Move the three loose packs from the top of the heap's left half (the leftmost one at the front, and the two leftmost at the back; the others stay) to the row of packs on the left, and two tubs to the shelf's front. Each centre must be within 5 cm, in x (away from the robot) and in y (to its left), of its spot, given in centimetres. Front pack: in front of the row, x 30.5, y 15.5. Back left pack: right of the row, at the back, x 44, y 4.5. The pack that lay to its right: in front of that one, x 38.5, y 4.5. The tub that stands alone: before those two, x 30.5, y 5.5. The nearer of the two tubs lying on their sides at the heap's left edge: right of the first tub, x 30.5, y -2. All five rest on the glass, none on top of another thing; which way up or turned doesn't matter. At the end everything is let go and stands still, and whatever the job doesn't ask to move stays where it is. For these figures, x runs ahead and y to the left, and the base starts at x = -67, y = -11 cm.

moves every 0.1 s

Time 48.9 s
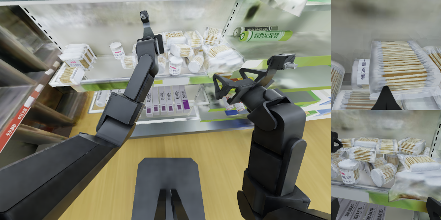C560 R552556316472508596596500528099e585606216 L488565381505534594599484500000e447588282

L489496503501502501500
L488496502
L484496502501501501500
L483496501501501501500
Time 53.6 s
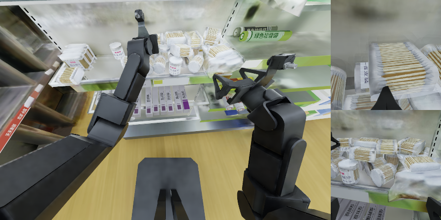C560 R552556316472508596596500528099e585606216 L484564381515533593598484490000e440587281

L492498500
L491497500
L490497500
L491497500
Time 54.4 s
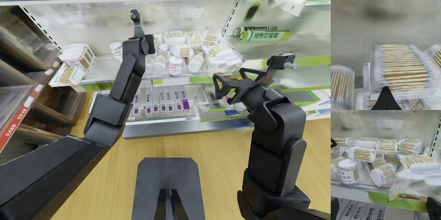C560 R552556316472508596596500528099e585606216 L481564380515533593598484490000e438587280

L498497501
L500500500
hold
hold
hold
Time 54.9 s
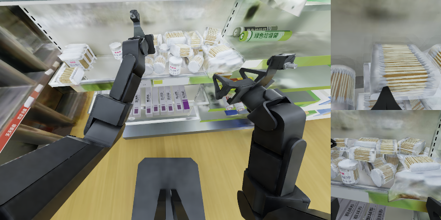C560 R552556316472508596596500528099e585606216 L480565380515533593598484490000e438588280

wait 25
L499496493500500501540
L499492486500500501540
L500488483500500501540
L504482482502501500540
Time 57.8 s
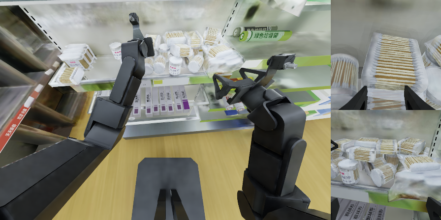C560 R552556316472508596596500528099e585606216 L479566376513537592598483493048e438589278

L510477487503501500540
L515482491501501501540
L520485495500502502526
L523482497501503501512
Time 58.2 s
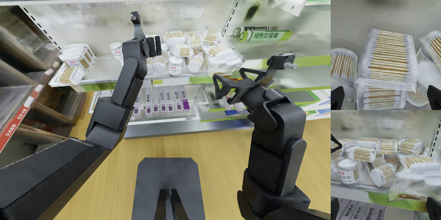C560 R552556316472508596596500528099e585606216 L482565373512541591599484494095e439589279

L518481499502502500500
L512482503503501501500
L511486504503501501500
L511489505
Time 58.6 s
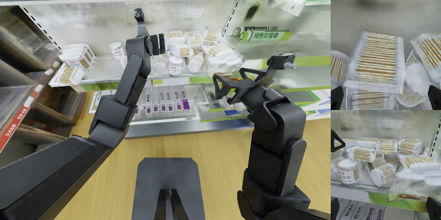C560 R552556316472508596596500528099e585606216 L485564374512541591599484494096e441588280

L509491506
L507491507
L506492508
L506490505
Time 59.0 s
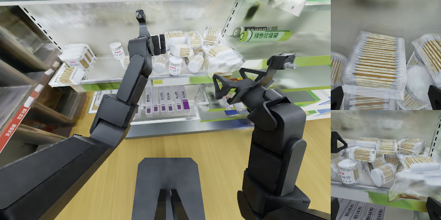C560 R552556316472508596596500528099e585606216 L485565376511540591599485495096e442588281

L507488503
L506487501
L506488501
L506488501
L506488501
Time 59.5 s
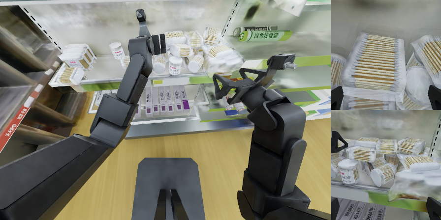C560 R552556316472508596596500528099e585606216 L486564376511540591599485495096e442588281

L506489501
L505493500
L503496499
L501497499
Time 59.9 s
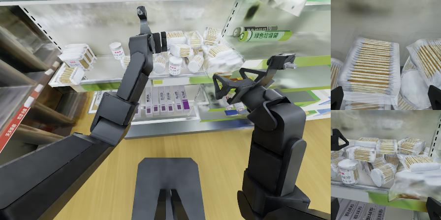C560 R552556316472508596596500528099e585606216 L487563377512539591599485494096e443587282

L500497500
L500498500
hold
L500498500
L499498500
hold
L499498500
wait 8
L497493499500502503500
L495487498500503505500
L491482500502503507500
L486484503502503508500
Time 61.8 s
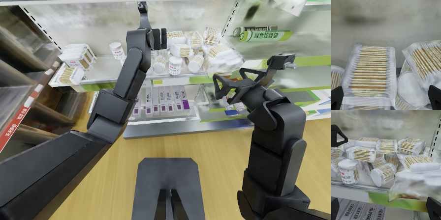C560 R552556316472508596596500528099e585606216 L487558376514539591599491488096e440584284

L487492509501503506500
L488497513501502504500
L490501511
L489508512498498502500
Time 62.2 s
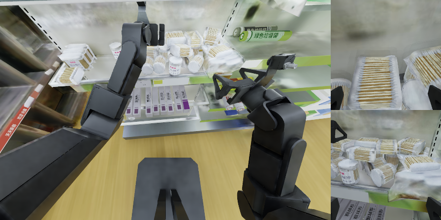C560 R552556316472508596596500528099e585606216 L485555379516537591599496484096e437581287

L490508512498498502500
L491508512498499502500
L492506509
L491507509498498501500
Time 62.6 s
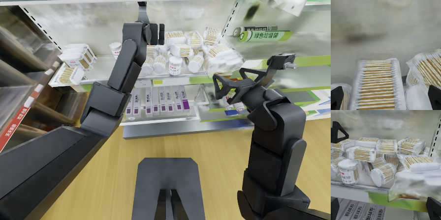C560 R552556316472508596596500528099e585606216 L485556382516538591599497484096e437580288

L492507510
L493508511
L494508510
L495507506
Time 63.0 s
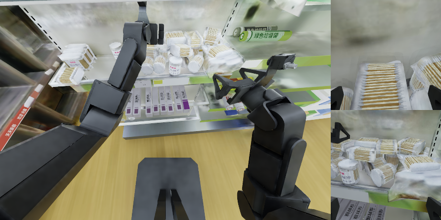C560 R552556316472508596596500528099e585606216 L484557384515538591599498484096e437579289

L496505504
L497504503
L497504503
L496505502
L496505502
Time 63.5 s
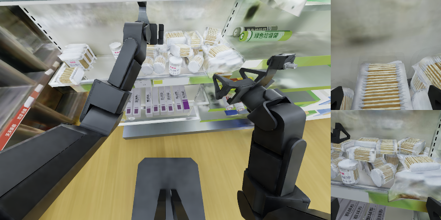C560 R552556316472508596596500528099e585606216 L484557385515538591599498485096e437579289

L497504502
L497502501
L498501501
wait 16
L500503500
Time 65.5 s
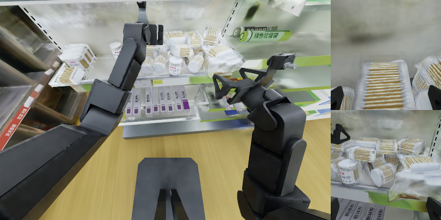C560 R552556316472508596596500528099e585606216 L484558385515539591599498485096e437579289

L500508499
L500506499
L499510498
L500511499
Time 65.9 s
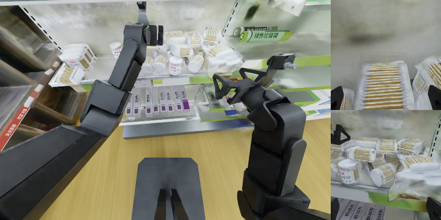C560 R552556316472508596596500528099e585606216 L484558386515538592599498485096e437579288

L499512499
L499512498
L499511498
L499512498
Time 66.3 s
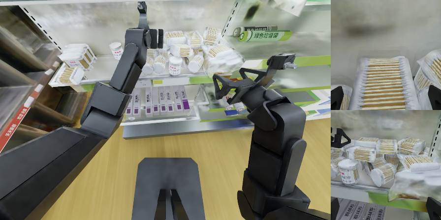C560 R552556316472508596596500528099e585606216 L484562386515538591599498485096e437581287

L499509499
L499506499
L499504499
L499503499
L499503498
